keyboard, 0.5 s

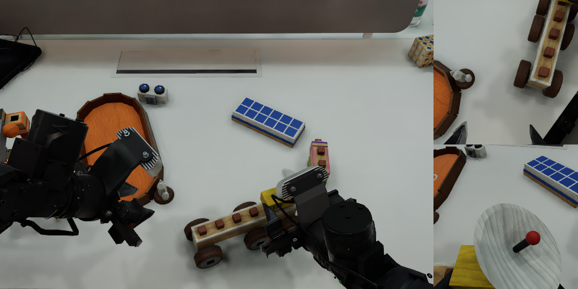R 104 592 332, -40 42 81, 90 -1 44, 62. L -127 522 293, 46 80 39, 63 1 -78, 48. Camera 698, -1 79 61, 100 2 0

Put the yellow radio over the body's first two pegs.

R> f9 w1 x15 L> x1
